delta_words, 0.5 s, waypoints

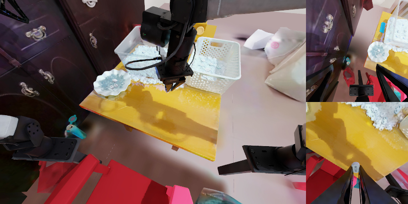R 48 300 279, -9 100 4, 96 8 25, 15. L -425 106 385, 1 87 50, 100 2 -5, 98. Camera 424, -3 81 59, 100 3 0

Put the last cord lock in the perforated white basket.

R right 47 up 32 away 44 tipaway 2 ccw 12 tipleft 3 close 5 L right 0
